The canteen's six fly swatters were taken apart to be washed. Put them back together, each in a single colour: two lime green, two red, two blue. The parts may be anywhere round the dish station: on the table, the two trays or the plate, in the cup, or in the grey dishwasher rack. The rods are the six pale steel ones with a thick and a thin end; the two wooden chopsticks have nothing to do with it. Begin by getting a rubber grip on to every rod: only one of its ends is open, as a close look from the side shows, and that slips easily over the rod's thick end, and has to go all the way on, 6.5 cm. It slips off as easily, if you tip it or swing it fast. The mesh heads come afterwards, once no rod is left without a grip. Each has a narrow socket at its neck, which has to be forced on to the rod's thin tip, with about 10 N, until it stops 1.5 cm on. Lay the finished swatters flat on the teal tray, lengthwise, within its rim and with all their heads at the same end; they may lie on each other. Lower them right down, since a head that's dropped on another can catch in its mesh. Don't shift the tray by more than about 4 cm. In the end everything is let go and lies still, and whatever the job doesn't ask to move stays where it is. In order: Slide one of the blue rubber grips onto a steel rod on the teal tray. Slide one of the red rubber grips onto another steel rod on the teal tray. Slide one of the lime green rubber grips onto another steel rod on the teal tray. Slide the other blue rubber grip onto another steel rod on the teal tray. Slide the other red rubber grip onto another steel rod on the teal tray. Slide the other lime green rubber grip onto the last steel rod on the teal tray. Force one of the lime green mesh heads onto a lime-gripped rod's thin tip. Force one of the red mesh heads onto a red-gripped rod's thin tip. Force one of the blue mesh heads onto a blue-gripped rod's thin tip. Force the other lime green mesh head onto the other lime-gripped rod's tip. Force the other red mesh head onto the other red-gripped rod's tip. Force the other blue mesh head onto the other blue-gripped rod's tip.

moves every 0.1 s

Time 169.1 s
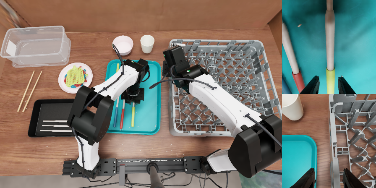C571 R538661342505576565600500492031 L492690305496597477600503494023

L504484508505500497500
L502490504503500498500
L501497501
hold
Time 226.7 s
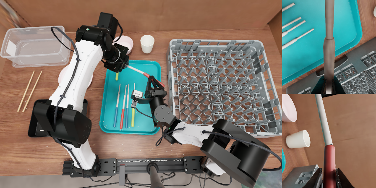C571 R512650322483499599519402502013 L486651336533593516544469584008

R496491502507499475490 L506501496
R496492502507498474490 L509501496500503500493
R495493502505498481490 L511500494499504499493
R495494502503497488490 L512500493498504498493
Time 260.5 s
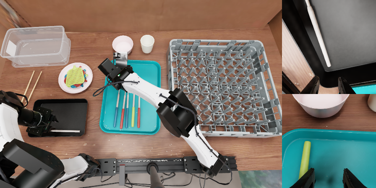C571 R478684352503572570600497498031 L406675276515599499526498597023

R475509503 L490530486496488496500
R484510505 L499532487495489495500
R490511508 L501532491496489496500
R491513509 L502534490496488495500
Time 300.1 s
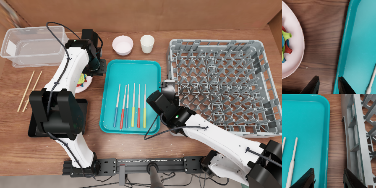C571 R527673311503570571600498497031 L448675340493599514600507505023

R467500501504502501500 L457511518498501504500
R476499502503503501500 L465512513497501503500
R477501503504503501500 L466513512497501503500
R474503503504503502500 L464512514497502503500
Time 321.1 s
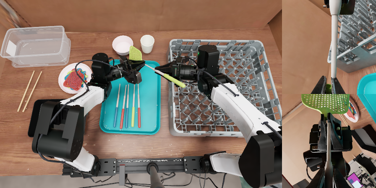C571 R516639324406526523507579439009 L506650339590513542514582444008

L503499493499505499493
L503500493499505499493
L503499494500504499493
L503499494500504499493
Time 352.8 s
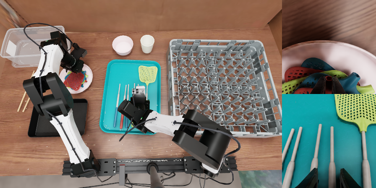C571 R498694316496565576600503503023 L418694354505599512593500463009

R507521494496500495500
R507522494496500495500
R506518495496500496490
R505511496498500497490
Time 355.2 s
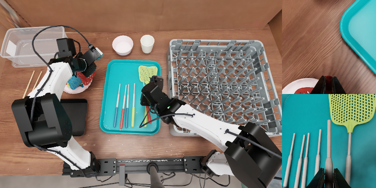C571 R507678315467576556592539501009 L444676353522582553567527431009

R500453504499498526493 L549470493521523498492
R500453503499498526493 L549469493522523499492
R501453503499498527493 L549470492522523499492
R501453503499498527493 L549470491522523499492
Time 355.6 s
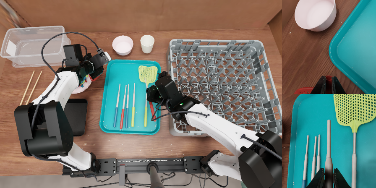C571 R510672316452571552582557497009 L456672353534570563552542426009

R502453502498498526493 L548471490521523499492
R502453501498497526493 L548471489521523499492
R502452501499497526493 L548470489522523499492
R502452500499497525493 L548470488522523499492
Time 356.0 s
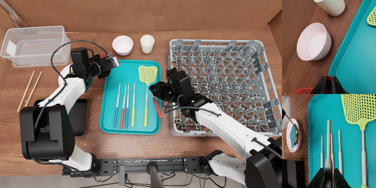C571 R513666316438563546568573491009 L468668353547556568538557427009

R502453500499497525493 L548471487522524499492
R502453500500497525493 L548471486522524499492
R502455500499497525493 L547472486521524499492
R502456499499497524493 L547476484520523499492
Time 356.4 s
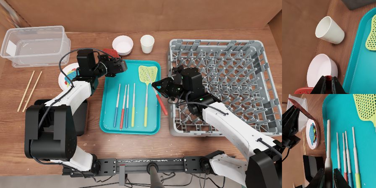C571 R515660318425551542550586486008 L480662353561541568523573435009

R502457499498497524493 L547480484520523499492
R502460499498497524493 L546486483519523499492
R501463500497497523493 L544491481517523500492
R500469500496496522493 L541492480516523500492
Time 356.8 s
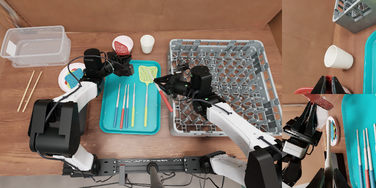C571 R516653319415533540529594485008 L492657352575527561512585449009

R500477499496497516493 L531492482512518500492
R500482499495497514493 L527491482512516500492
R500480501496498513493 L525488483513515499492
R500480503497499513493 L525488483513515499492
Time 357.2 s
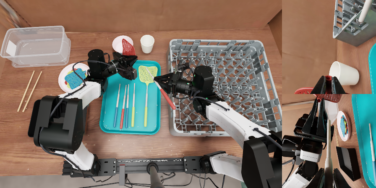C571 R516651320410523537516597480008 L498656349582520553505591458009

R500483502498499510493 L521492484509513500492
R500485502498499509493 L518491484508512500492
R500484503499500509493 L517489485509511499492
R500484504500500509493 L517488485510511499492
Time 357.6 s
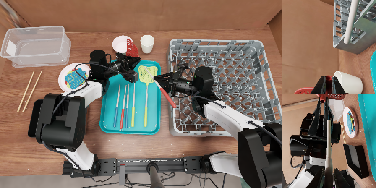C571 R515650320408516535508597476008 L501656347587516547502593464009

R501485504499500508493 L516489484509511499492
R501486505499500508493 L516490484509510500492
R501485505500500507493 L515490485509510500492
R501486503500501505493 L513491487506508499492
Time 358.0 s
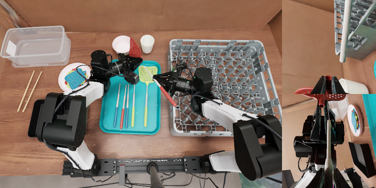C571 R515651321407512534502596473008 L504655345590513542500596471009

R502485502501501504493 L510492489504506499492
R502483502504501503493 L509492490503505499492
R502483503504501502493 L508492491503504499492
R502484503504501502493 L508492492503504499492
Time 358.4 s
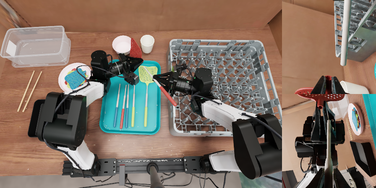C571 R515651321406511534501596471008 L504654344591512541499596472009

R502484502505501501493 L508493492503503500493
R501485502505501501493 L507494493502503500492
R501486501505501501493 L504494495
R500488502504500501493 L501494496
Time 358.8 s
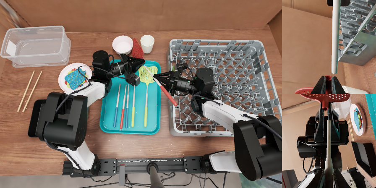C571 R515649321407509534500596473008 L506654343592512538499596473009

R500492502 L500495497
R500495502 L500495498
R500495502 L500495498
R500495502 L500495499
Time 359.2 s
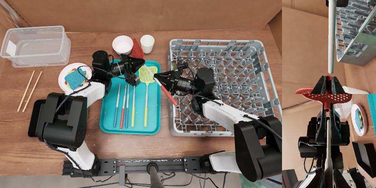C571 R515648322407509535499596474008 L506653343592512538499596474009

R499496501 L500497499
R499498500
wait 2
R500500502500501500493
R501500504500503499493 L499501501501499500493
R501500504500503499493 L500501500
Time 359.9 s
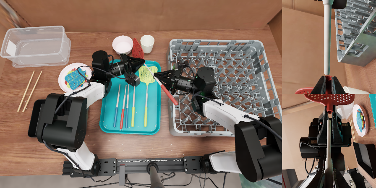C571 R515647322407508535499597475008 L506653342592511538499597474008

R502501505500503499493
R501503504499503499493 L500499500501500500493
R501504503 L500498500
R501504503
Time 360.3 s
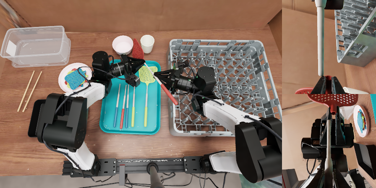C571 R516646322407508535499597475008 L506653342592511538499597474008

R501504503
R501503502
R500502501
hold
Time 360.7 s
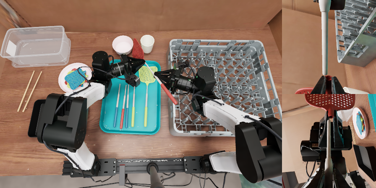C571 R516647323408509537499597474008 L506653342592511538499597474008

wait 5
R500501499499500501493 L500501500499501500493
R500500499497500502493 L500500499498501499493
R500501499497500502493
L501500498
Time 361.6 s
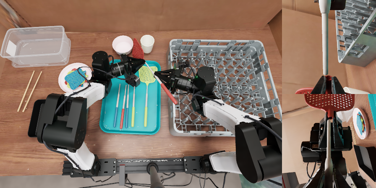C571 R516647323408509538498596473008 L506653342592511538499597475008

R500502499
R500502499
R500502499
R500503499
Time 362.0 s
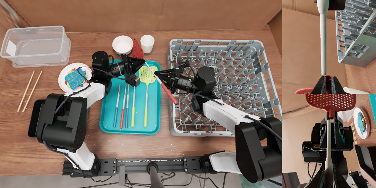C571 R516646323408508538498596473008 L506653342592511538499597474008

R500503499
R500504499
R500504499
R500504499
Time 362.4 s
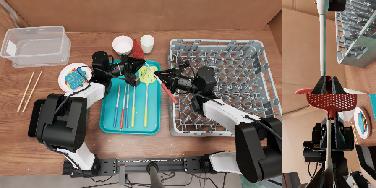C571 R516646323408508538497596473008 L506653342592511537499596473008

R500504499
R500504499
R500504499
R500503500
R500502500
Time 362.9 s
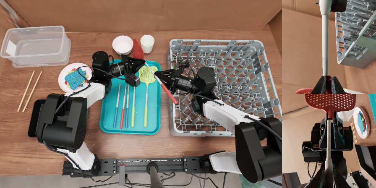C571 R516647323408508538497596472008 L506653341592511537499596473008

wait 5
R500502500497500501493 L500500501499501500493
R501501500494500502493 L500500501497500499493
R500501500494500502493 L500500500
R500501500496500501493 L500500499498501499493
L501499498
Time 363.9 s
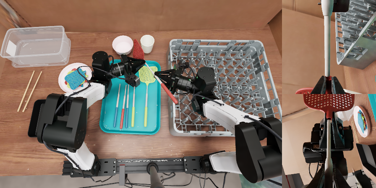C571 R516647323408508538496595469008 L506653341592511537500596472008

L501499498499502499493
L501499497499503499493
R499501500498500500493 L502499496498503499493
R499501499496499501493 L502499495497503498493
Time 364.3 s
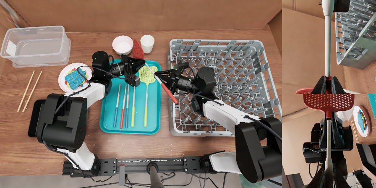C571 R516647323408508538496595468008 L507653341593511536500596471008

R500501499493500502493 L502499495495504497493
R500500499499499500493 L502499495499504499493
R499500499506499498493 L502498496504504501493
R499500500506499498493 L502498497505504501493
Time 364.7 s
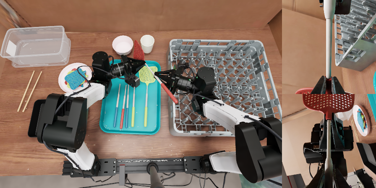C571 R516647323408509537495594466008 L507653341593511535500595470008

R500500501505500498493 L501498497504503501493
R500500501499501500493 L501498497499503499493
R500499501493501503493 L502498497495503497493
R500499500496500502493 L502497495497504498493
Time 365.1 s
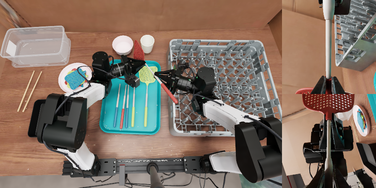C571 R516647323408509537495594466008 L507653340593511535501595469008

R500499499499499500493 L503497493499506498493
L503497493501506499493
L503497493501506499493
L503497493501505499493
L503497494501505499493
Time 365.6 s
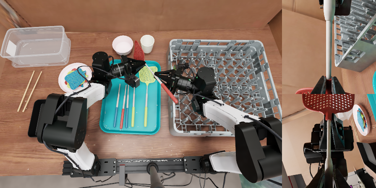C571 R516647323408509537495594465008 L507653340593511535501595469008

L503496494501505499493
L503495494501505499493
L503496495501505499493
R500498501 L503495496501505499493
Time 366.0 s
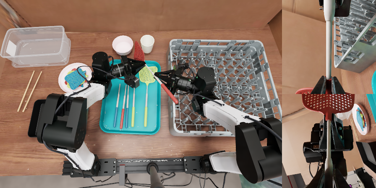C571 R516647322407509536495594465008 L507653339594511533501595468008

R500499502 L503496497501504499493
R500499502 L503496498502503499493
R500499502 L503496499
R500498503 L502496500
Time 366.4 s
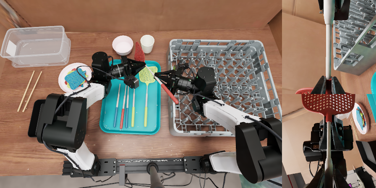C571 R516647322407509536496594465008 L507653338595510531500595468008

R500499503 L502497501
R500499502 L501498501
hold
hold
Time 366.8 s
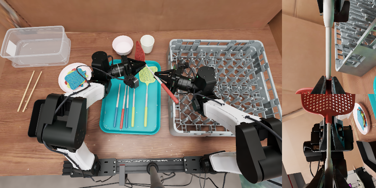C571 R516646323407509536495594466008 L507652338595509530501595469008

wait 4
L501501502
L500501502
hold
hold
hold
R496503508 L505498491
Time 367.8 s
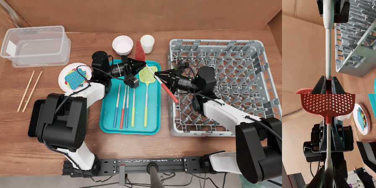C571 R516646323407509536495594466008 L507652339595509530501595470008

R492504515 L510495481
R489505520 L513493473
R488505521 L517489463499504499493
R489503523 L523483455500509498493
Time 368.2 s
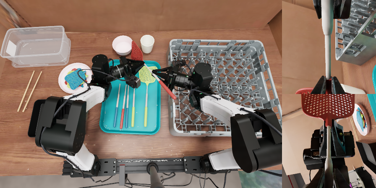C571 R514648326406509533496593465008 L505653341589512544502595470008

R489504524502503500493 L529482447500514497493
R492504521501504500493 L531483447500518496493
R495504519501506499493 L534484446499522495493
R497503518500507499493 L537483445500525495493
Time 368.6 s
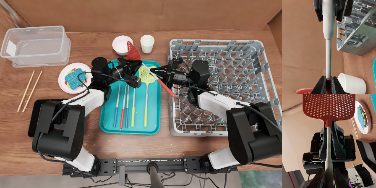C571 R512648328405508530497594465008 L503653342584514552503595470008

R498502517500507499493 L537483444500527495493
R501500510500507499493 L533486452500527495493
R504499504500507499493 L530488459500527495493
R506498500500507499493 L527489464500527495493
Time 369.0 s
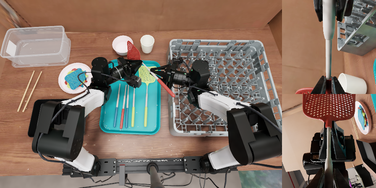C571 R512647328405507531496594466008 L503652342585513552503596471008

R508498497500507499493 L526491468500527495493
R506502498499506499493 L523495469499525496493
R505504496498504499493 L519499472498522497493
R504503495498503499493 L515500475498519497493
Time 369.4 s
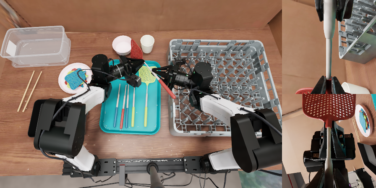C571 R514646327407508535495594467009 L506651341589511544503596471008

R504502493 L513500479499518497493
R504502493 L511501482499516498493
R504501491 L508501485499514498493
R504500490 L505502488499512498493
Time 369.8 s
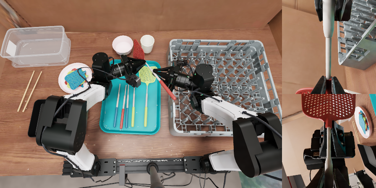C571 R515646326408508538495594467009 L507651340592509537502596471008

R503501490 L504503489498510499493
R502501492 L502502490498508499493
R501501492 L501502490498506499493
R501501493 L501502491498505499493
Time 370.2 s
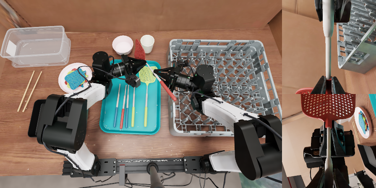C571 R515646325408508538495594467009 L508651340593509534501596471008

R501501493 L501503491498505499493
R501501493 L501503491498505499493
R501502494 L501503492498504499493
R500501496 L501503494498503500493
